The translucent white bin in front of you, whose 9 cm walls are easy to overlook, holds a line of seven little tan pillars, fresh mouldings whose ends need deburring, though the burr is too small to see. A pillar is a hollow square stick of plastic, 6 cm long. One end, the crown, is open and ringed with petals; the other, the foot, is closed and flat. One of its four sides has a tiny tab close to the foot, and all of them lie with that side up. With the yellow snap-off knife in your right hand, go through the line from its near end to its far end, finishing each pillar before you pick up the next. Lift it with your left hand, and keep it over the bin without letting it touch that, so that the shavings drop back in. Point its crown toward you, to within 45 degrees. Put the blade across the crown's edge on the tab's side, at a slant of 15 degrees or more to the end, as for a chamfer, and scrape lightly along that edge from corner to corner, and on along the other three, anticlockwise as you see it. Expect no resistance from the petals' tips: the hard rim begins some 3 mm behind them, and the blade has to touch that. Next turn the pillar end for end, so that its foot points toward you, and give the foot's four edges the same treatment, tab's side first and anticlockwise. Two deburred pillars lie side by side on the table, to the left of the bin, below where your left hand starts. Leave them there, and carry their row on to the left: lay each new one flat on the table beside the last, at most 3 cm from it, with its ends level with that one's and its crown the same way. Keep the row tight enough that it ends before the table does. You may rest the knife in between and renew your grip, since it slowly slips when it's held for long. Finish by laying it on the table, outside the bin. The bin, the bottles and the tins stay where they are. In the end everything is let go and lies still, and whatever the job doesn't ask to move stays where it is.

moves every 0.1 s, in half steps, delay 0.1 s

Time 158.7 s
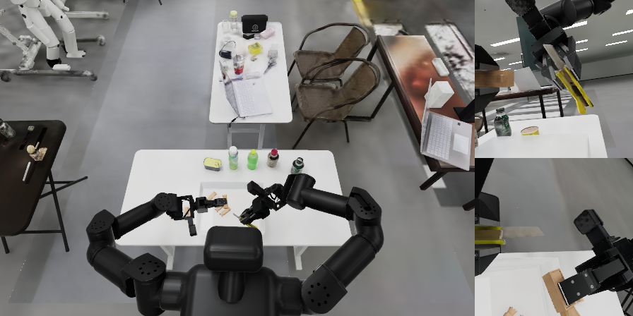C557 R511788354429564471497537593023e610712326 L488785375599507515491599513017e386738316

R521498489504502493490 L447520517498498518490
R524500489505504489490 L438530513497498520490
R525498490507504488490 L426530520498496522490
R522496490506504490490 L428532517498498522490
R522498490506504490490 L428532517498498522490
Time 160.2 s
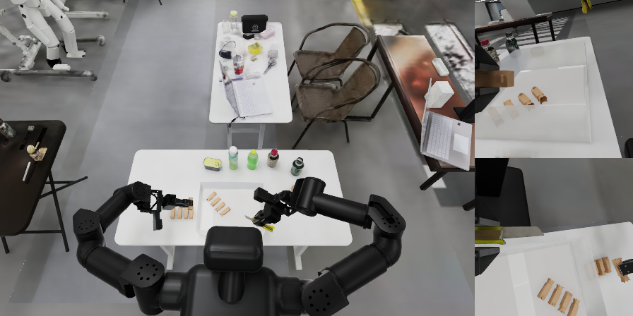C557 R525786353443582490514521597023e618704316 L445807381584552513447584505017e382730315

R512498496504502493490 L454524514499498513490
R515498495505502492490 L442534513497498520490
R517498496506504490490 L438536513498498522490
R519498496507504488490 L438536513497498524490
R523496498508504486490 L436540512495498527490
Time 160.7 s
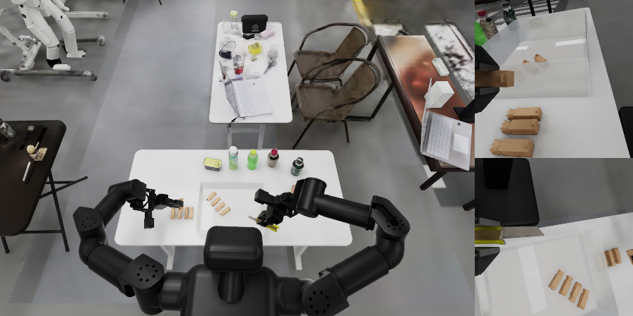C557 R529785353450587497519515597023e619702314 L432815383575566512434575503017e384729318

R515496498506504490490 L458526511497498520490
R513496498506504490490 L463522510499500521490
R517496499508506486490 L453530511496500528490
R517494499510506485490 L453532511494498532490
R515496498510504485490 L459530510494498532490
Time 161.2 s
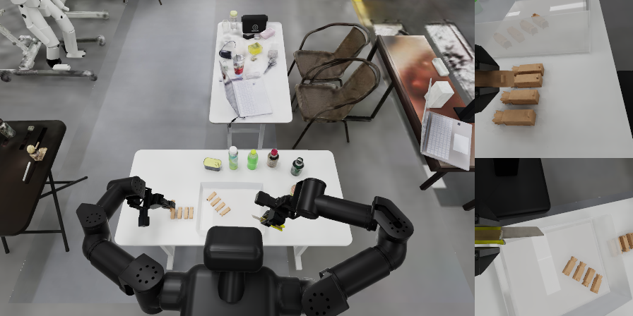C557 R534784354460591507527505596023e619700313 L420824385557582509418557500017e386729321

R511496497508502486490 L464524508495498530490
R509498496507502488490 L470522507495498530490
R505498496504500493490 L475520506495500530490
R500500496 L481518507496500528490
R498500496 L489510507498498518490
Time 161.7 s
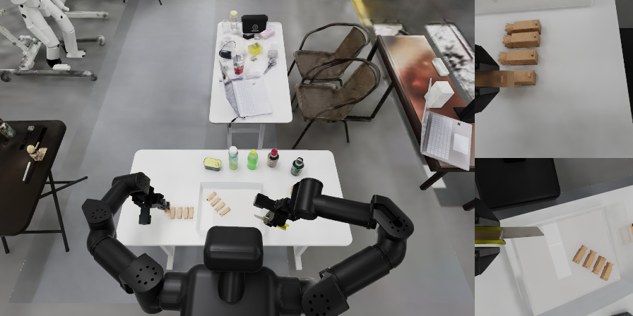C557 R536784354467594513529497596023e619698314 L413830386532595505405532498017e389729325

R499502494 L490508505498498518490e509492512
R500502496 L486512503497498524490e512492515
R500502496 L492508505497500520490
R500502496 L492508505497500520490
L490510505496500526490
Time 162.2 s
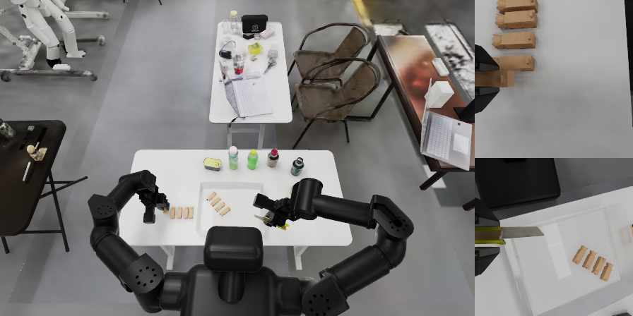C557 R536784354467594512529497596023e618698314 L411833386514599502401515497017e392729328

L495506504498500518490
L498506503499498513490
L493510503498498518490
L498508503498500511490
L499504502
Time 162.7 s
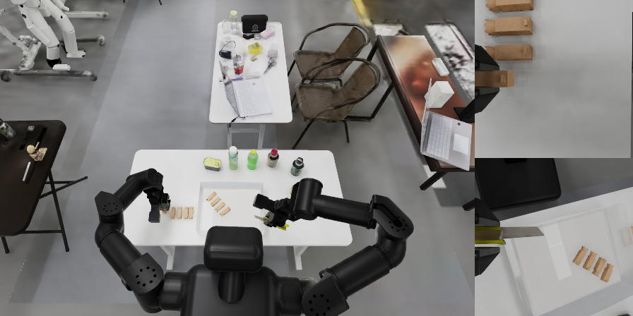C557 R536784354468594512529498596023e618698314 L411835386500600499400500497017e395730330

L493500503
L494500501
L494500501
L496500502
L496500502
hold
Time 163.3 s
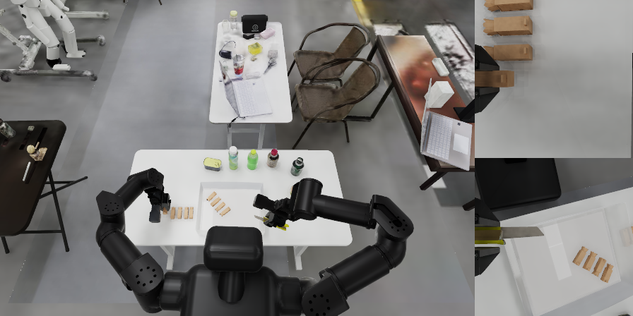C557 R536784354468594512529498596023e618698314 L410835386500600499400500497017e395730330

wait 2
L501512487
L501524472
L500530469
L501528479
L501520491
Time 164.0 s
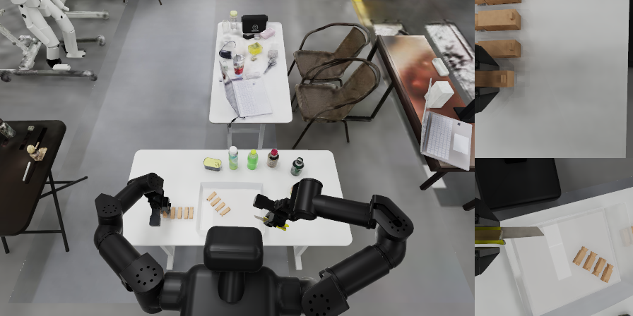C557 R536784354468594512529498596023e618698314 L410840382500600500400500496017e394732329

L503516495
L503512499
L501508498
L499504497502500501514
L501502498502500501508
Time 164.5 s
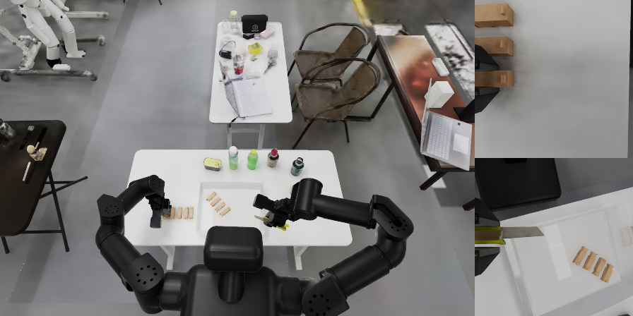C557 R536784354468594512529498596023e618698314 L410842382500600500400500496018e394733328

L500502496500500500506
hold
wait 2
L504474500
L506448501
L526416507501506498506
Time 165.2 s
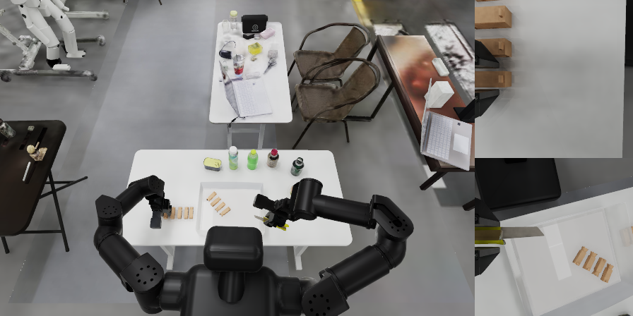C557 R536784354468594512529498596023e618698314 L410838381499600500400499496025e393731328

L545398507501512498505
L574402510501518498500
L590418511503522499500
L592446508501520498500
L581464506501518498500
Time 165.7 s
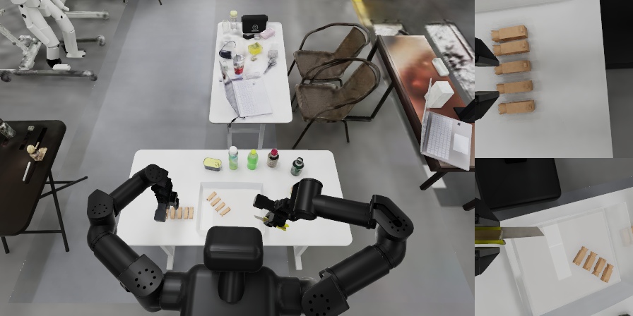C557 R536784354468594512529498596023e618698314 L428817382500600500400500510029e392724329

L572474505500516500500
L546484502500510500500
L547490504500510500500
L560492502500514500500
L573492503500516500500
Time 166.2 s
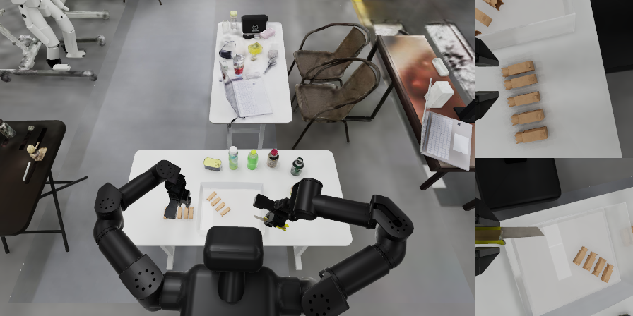C557 R536784354468594512529498596023e618698314 L442814383500600500402500521029e398723334

L569496503500516500500e541490533
L572502502500518500500e547492534
L561502505502516501500
L561506505502514501500
L566510504500516500500
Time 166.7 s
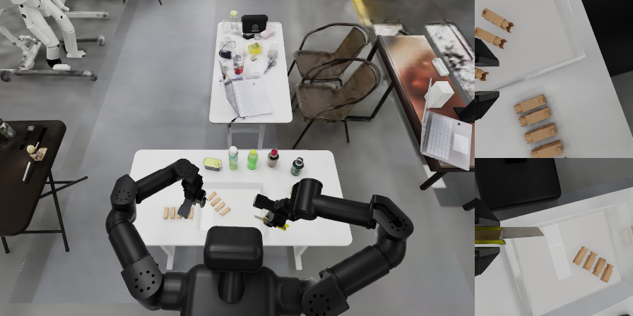C557 R536784354468594512529498596023e618698314 L459814384500600501406500534029e409723341

L558510501500514500500
L554516501499516502500
L559522504499518502500
L548516499499514502500
L538518500500514500500
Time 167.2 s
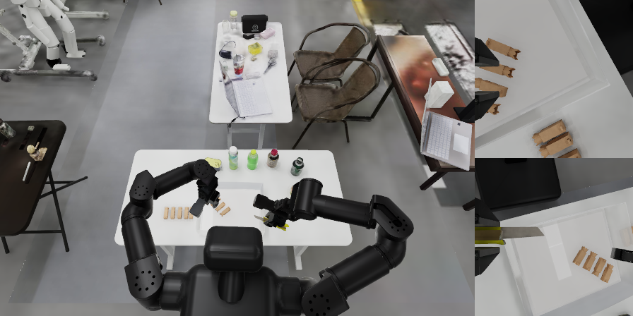C557 R536784354468594512529498596023e618698314 L474817384500600500412500547029e422725347

L541526502500520500500
L549528497499522502500
L543528499499522502500
L531528500499522502500
L526526500499522502500
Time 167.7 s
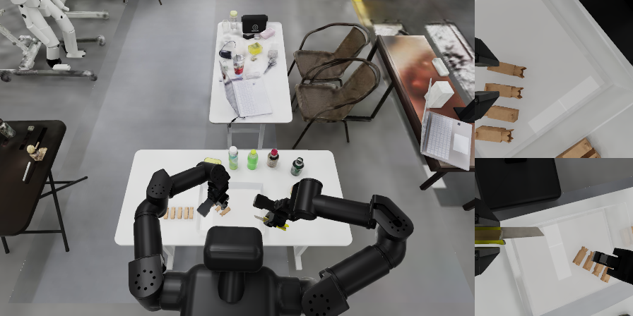C557 R536784354468594512529498596023e618698314 L484823385500600500422500563029e434727349

L520524498502522501500
L515524498502522501500
L508516498499514502500
L506512499499510502500
L502514501500510500500
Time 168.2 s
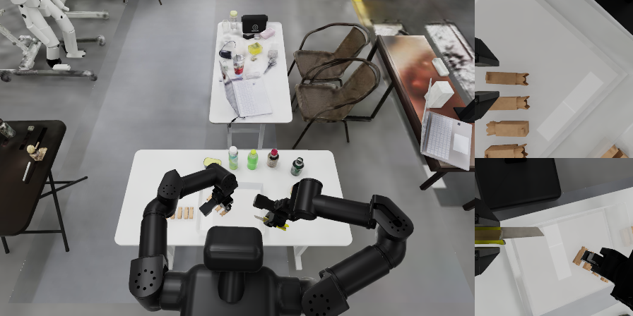C557 R536784354468594512529498596023e618698314 L488828385500600500432500574029e441728349

L503512499500508500500
L504512498
L504514500
L502512501
L500510500
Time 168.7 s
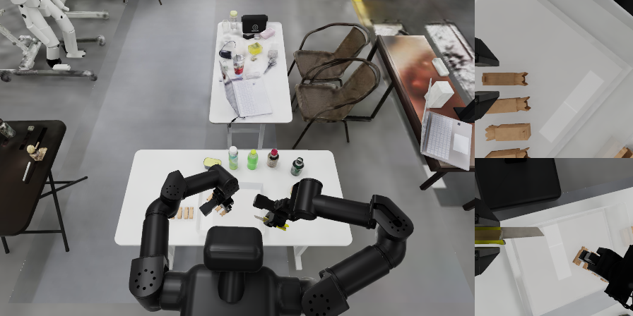C557 R536784354468594512529498596023e618698314 L489831385500600500435500576029e442729349

L500512500
L500508500
L500504500
hold
hold
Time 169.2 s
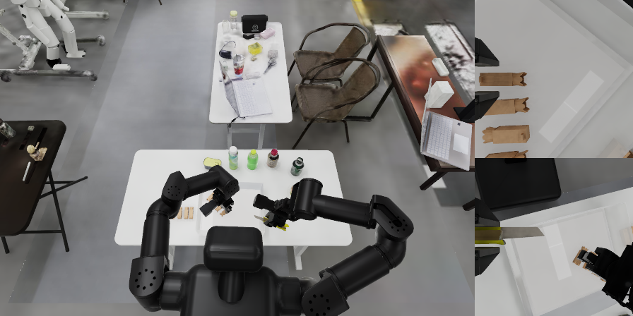C557 R536784354468594512529498596023e618698314 L489832385500600500435500576029e444730349

L500516500
L500532500
L499536497
L499534497
L499526497
L499520497
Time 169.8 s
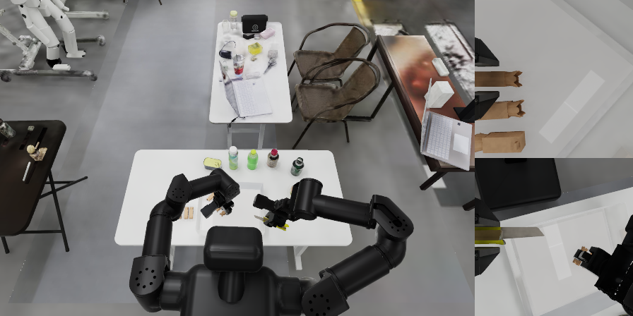C557 R536784354468594512529498596023e618698314 L489839385500600500435500576029e446733348

L498512499
L500508500
L499504502500500500471
L500502500500500500471
L500502500502500501482
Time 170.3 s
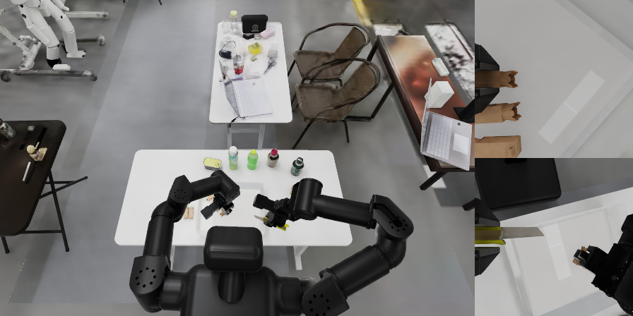C557 R536784354468594512529498596023e618698314 L489841385500600500435500576017e447734348

L500502500502500501484
L500502500500500500484
L500502500500500500484
L501476498
L503450495
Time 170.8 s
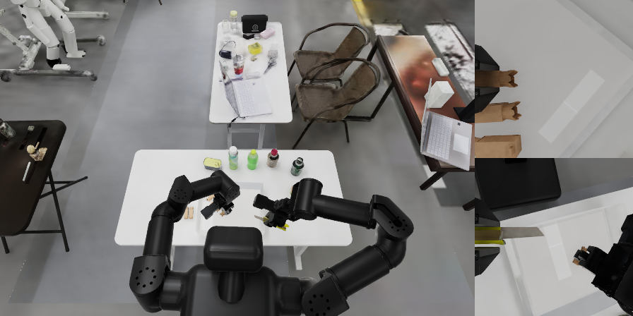C557 R536784354468594512529498596023e618698314 L489840384499600500435499576017e444734348

L507430497501496491490
L511430497503492480490e422484501
L509434496504486472490e400492490
L515436488502484466490
L511440490502484466490
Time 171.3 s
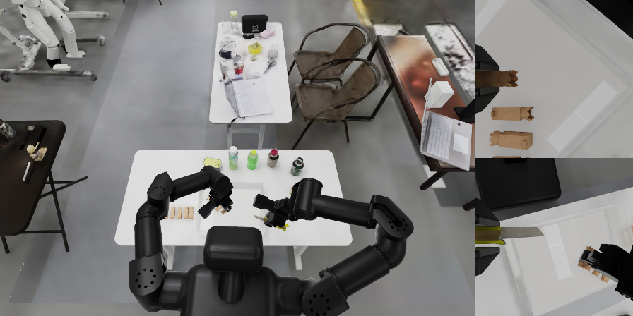C557 R536784354468594512529498596023e618698314 L491824383517598503429510570017e428730347

L514444490503484464490
L511448490501484465490
L510450487498484466490
R491500499 L511452490499484464490
R482502498 L510456487499486464490
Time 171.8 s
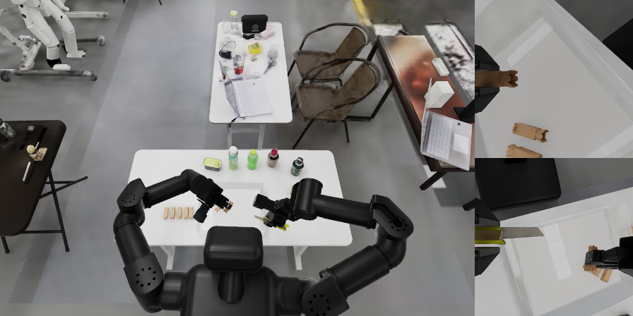C557 R536784353468594512529498596023e618698315 L494811380547588508427533559017e408730339

R472502499 L507460488498486466490
R469502500 L509460489495486466490
R468504499 L509462489493486465490
R468504499 L508464491494488464490
R467504500 L506468490493488465490
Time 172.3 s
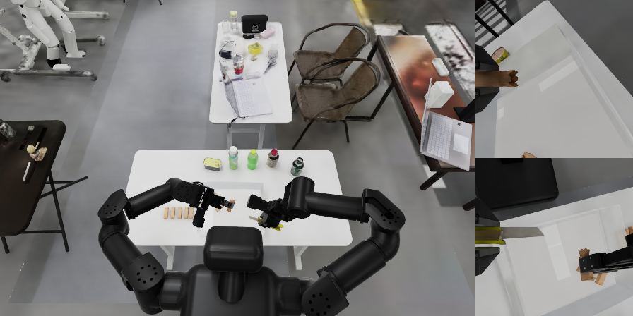C557 R529785353468594512529498596023e613697321 L497801378571569512435558549017e395733329

R467504503 L505470492492488467490
R467504503 L505470492493490465490
R467504503 L504472493492490464490
R467504503 L504476493491492466490e485504479
R468504506 L504476493491492466490e489504484
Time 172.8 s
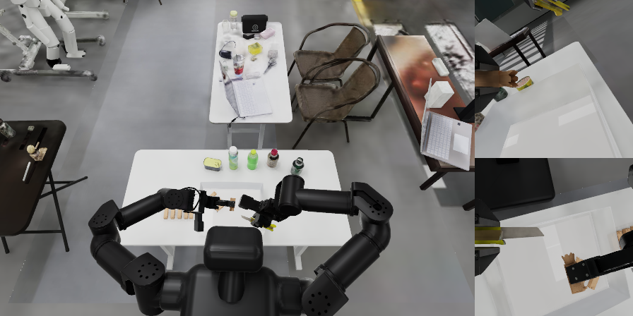C557 R521786354468594512529497596023e607697327 L499792376589544515454580539017e389736321

R468504506 L503478492491494466490
R469504509 L503480492489494465490
R469504509 L500484496488496467490
R473502509 L499484497488496467490
R482502506 L502490501493496481490
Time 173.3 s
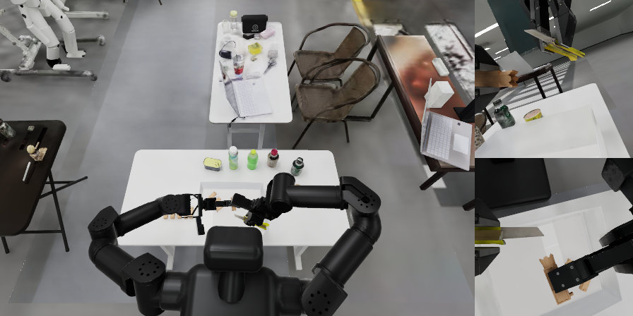C557 R514786355468594512528498596023e601697332 L500786375598515516481594530017e388739318

R486502508 L503490499493498481490
R484502507 L503482499493500474490
R487500506 L503492499494498480490
R487500506 L502490501493500477490
R486502508 L503484499491500469490
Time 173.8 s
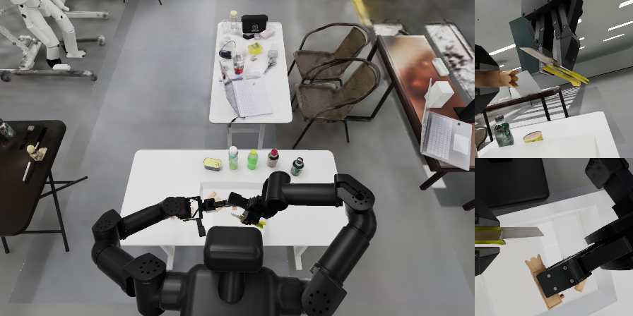C557 R511787357468594512528497596023e598697335 L500783374599496516500597524017e390743318

R490502505 L502492501491500480490
R492502505 L502494501493500484490
R490500505 L499486502494502480490
R491500504 L503494499496502488490
R496500502
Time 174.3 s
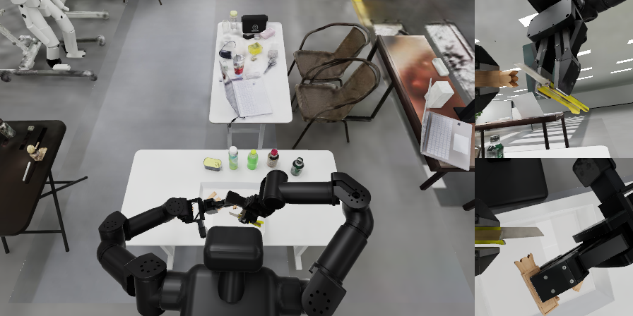C557 R509787358468594512528497596023e596697336 L500781374597480516517597519017e393747318

hold
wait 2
R500498507
R502496513
R503496514
R503494514
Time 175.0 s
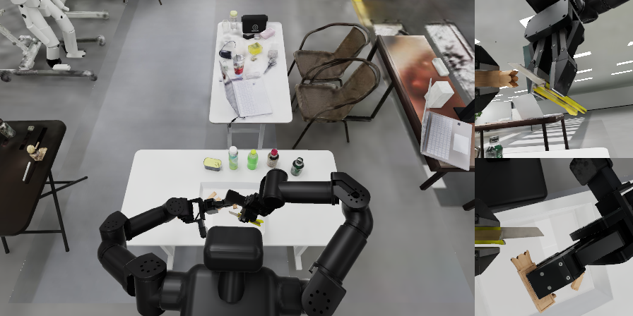C557 R509787360468594512528498596023e596697336 L501780374597480516517597519017e393747319

R504494517
R504494517
R505494515
R503494514
R501496510
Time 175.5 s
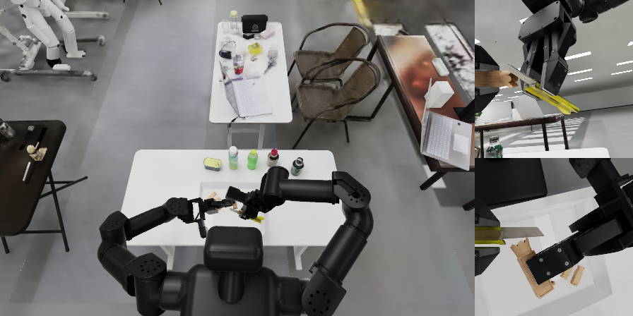C557 R510786363468594512528498596023e595697336 L501780374597480516517597519017e393747319

R501498506
R501498503
R501498503
R501498503
R501498503
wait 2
R502504504
R504508505503502499490
R504514505
R504516505
